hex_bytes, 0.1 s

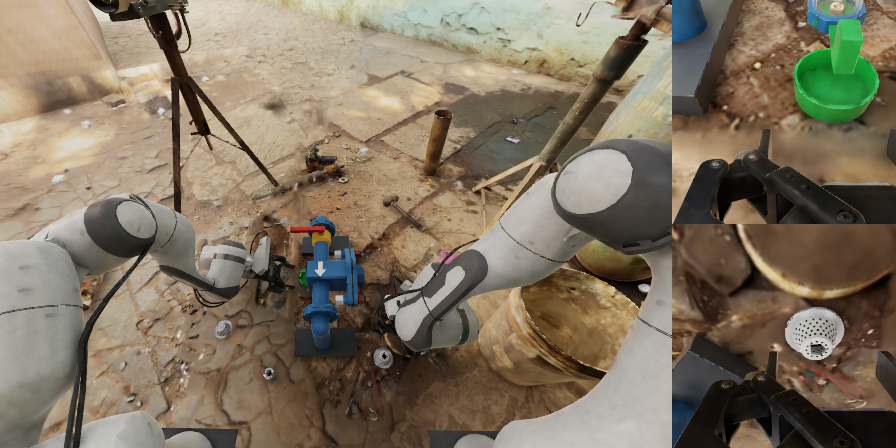R 168 848 220, -25 94 -24, 70 0 -72, 76. L -168 907 489, 82 57 8, 9 1 -100, 87. Camera 919, 0 76 64, 100 1 0

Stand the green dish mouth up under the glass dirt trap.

8008008008008008002058067FF8098087F1803000
